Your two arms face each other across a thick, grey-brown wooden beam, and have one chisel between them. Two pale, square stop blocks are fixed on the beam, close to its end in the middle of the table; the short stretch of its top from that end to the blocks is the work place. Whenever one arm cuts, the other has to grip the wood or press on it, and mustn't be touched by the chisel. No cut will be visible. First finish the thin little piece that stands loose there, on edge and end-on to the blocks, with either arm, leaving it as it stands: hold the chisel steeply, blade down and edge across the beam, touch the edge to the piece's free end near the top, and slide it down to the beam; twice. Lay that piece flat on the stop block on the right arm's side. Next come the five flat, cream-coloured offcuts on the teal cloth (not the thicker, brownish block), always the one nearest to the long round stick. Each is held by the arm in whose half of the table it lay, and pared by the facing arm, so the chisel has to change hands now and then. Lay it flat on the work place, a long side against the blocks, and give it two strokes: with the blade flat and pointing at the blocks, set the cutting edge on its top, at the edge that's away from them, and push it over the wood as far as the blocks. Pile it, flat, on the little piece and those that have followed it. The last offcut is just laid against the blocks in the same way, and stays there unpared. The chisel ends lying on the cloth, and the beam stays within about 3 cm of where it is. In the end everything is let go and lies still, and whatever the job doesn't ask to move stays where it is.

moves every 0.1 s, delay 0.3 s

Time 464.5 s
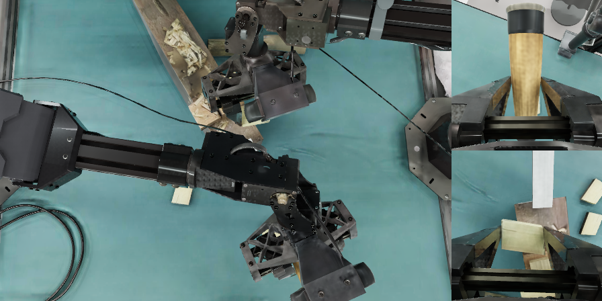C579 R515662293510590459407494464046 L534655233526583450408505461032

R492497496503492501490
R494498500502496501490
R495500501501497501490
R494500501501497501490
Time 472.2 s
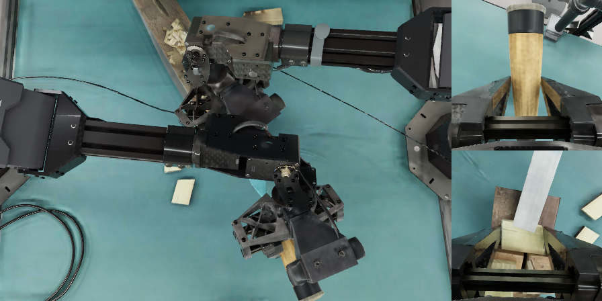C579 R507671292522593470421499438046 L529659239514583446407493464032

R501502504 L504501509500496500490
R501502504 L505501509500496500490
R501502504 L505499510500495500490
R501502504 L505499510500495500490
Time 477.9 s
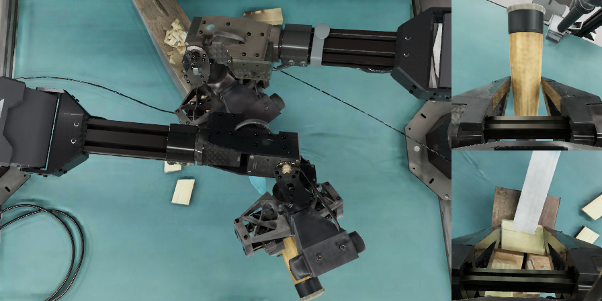C579 R507671292522593469421499438046 L530661239514582445407491463032

R501501504 L500497502
R501501504 L501498502
R501502504 L501498502
R501502504 L501498502
R501501504 L500498502
R501502504 L501498502
R501502504 L500498501
R501501504 L500498500
R501501504
R501501504 L500498500
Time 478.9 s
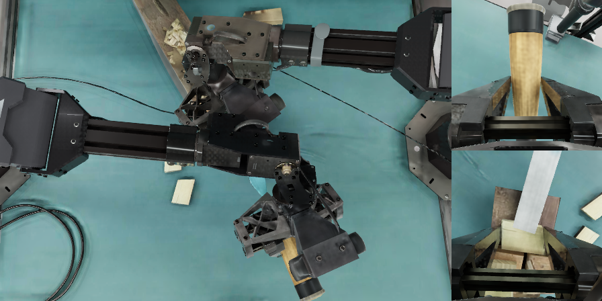C579 R507671292522593469421499438046 L529661239514582445407491463032

R500502504
R501502504 L500498500
R501501504 L500498500
R501501504
R501502504
R501502504
R501501504
R501502504
R501501504 L499496499500501500490
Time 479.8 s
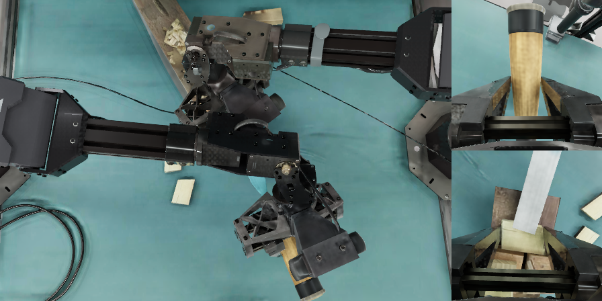C579 R507671292522593469421499438046 L530661239514582445407491463032

R501501504 L498492497501502500490
R501502504 L501485497500501497490
R501502504 L504480497499499495490
R501502504 L498482495499502494490
R501501504 L492487493500505495490
R501501504 L490494492500505497490
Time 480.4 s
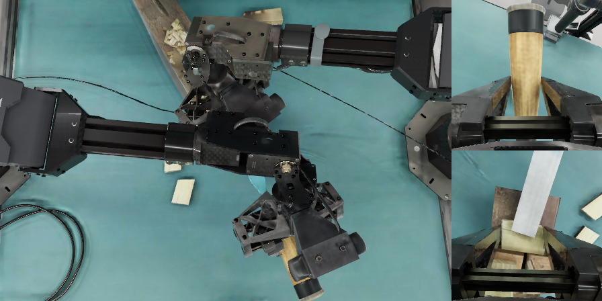C579 R507671292522593469421499438046 L529659239514582445407492464032

R501502504 L491501491500505499490
R501501504 L492505491500505499490
R501501504 L495504493499503499490
R501502504 L497506494
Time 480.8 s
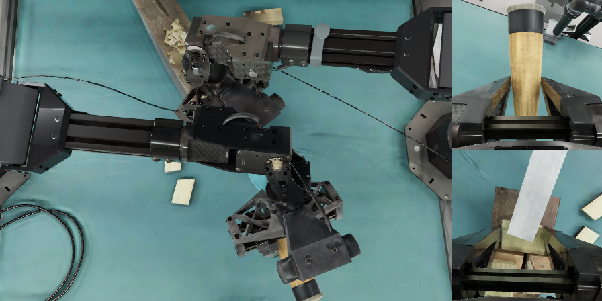C579 R507671292522593469421499438046 L527654239517582445406497466032

R501502504 L498507494
R501502504 L499507494
R501501504 L499507495
R501501504 L498508494
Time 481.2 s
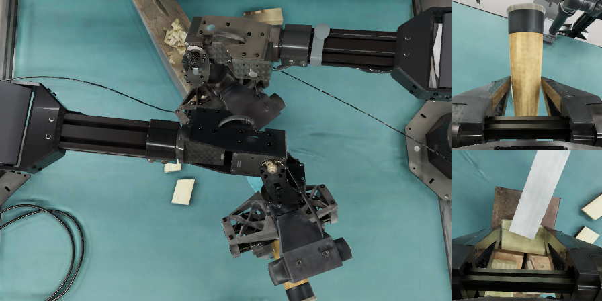C579 R507671292522593469421499438046 L526655238517581444405498469032

R501502504 L498507495
R501501504 L499504495
R501501504 L499501495
R501502504 L499501495
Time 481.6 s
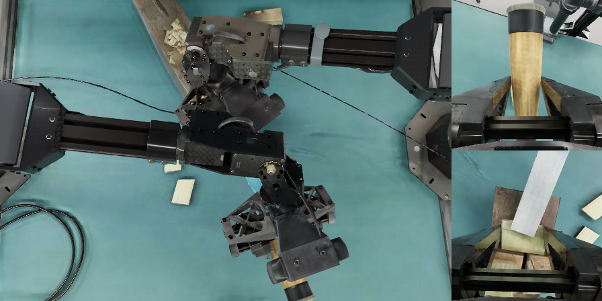C579 R507671292522593469421499438046 L526658238517581444405498469032

R501502504 L499501495
R501502504 L499501495
R501502504 L499502495
R501501504 L499502496
R501501504 L500501498
R501501504
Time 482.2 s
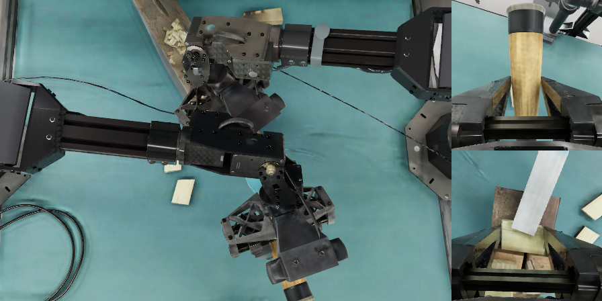C579 R507671292522593469421499438046 L526658238516581444405498469032

R500502504
R501501504
R501501504 L500504500
R501502504 L500507500
R501501504 L500508500501501500490
R501501504 L500508500
R501502504 L500508500
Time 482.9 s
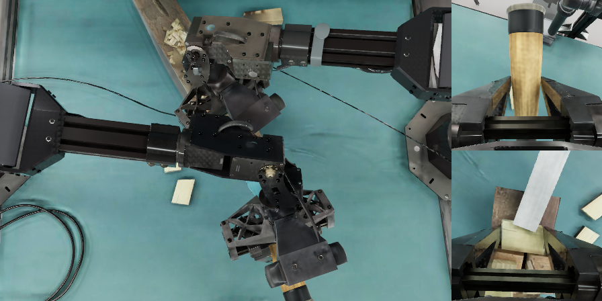C579 R507671292522593469421499438046 L526658237516581443405498470032

R501502504 L501509504501498501490
R501501504 L502509507501497502490
R501501504 L502507506
R501502504 L502506509501497502490
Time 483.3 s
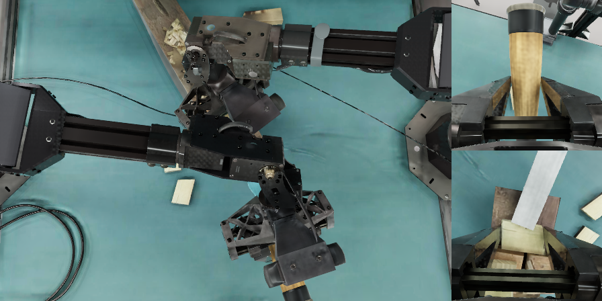C579 R507671292522593469421499438046 L526659237517581444405499470032

R501502504 L503506511501497502490
R501501504 L503507513501496502490
R501502504 L503506512501497502490
R501502504 L503506513501496502490
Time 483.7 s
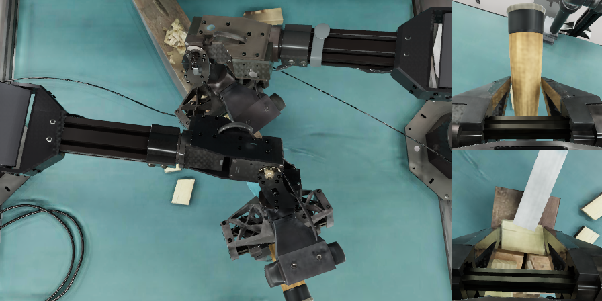C579 R507671292522593469421499438046 L526660237517581444405499469032

R501501504 L503507513500496502490
R501501504 L503506514500496502490
R501502504 L503506514500496502490
R501501504 L503506513500496502490
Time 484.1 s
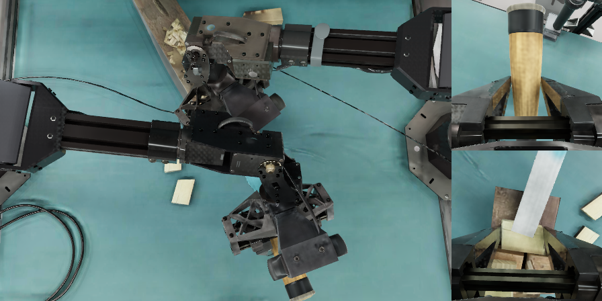C579 R507671292522593469421499438046 L526660240518582445406498467032

R501501504 L503505513500496502490
R501502504 L502506514500496503490
R501501504 L502506513500496503490
R501501504 L502506510500497502490
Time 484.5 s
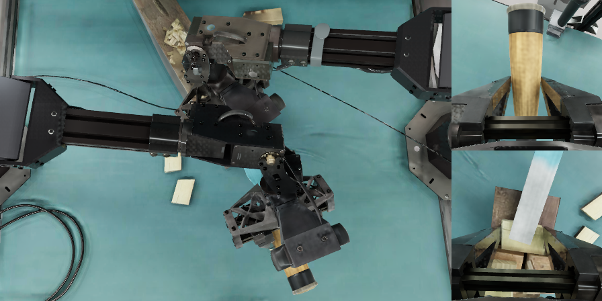C579 R507671292522593469421499438046 L527660242519582445407497464032

R501502504 L502505508
R501502504 L501505505
R501501504 L501506505
R501502504 L501506505
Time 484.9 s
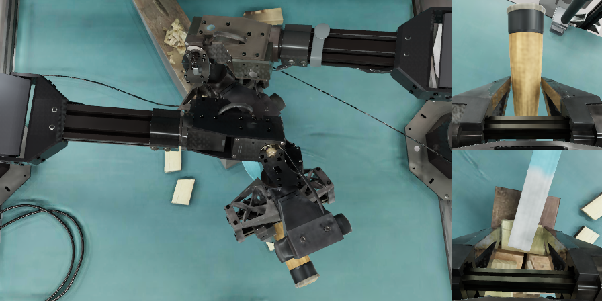C579 R507671292522593469421499438046 L528660245519582446408496462032

R501502504 L501506505
R501501504 L500506504
R501501504 L500505503
R501501504 L500505502
R501502504 L500503501
R501501504 L500503501
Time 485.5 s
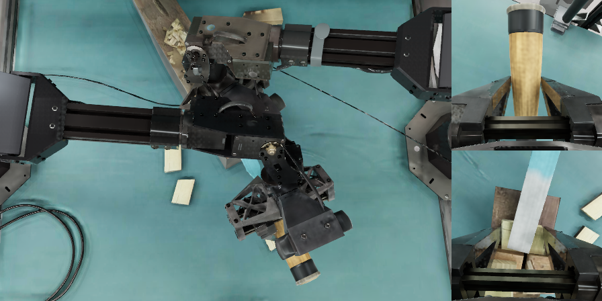C579 R507671292522593469421499438046 L528661245520582446408496461032

R501502504 L500503501
R501502504 L500503501
R501501504 L500503501
R501501504 L500502501
R501502504 L500502501
R501501504
R501501504
R501502504
R501501504
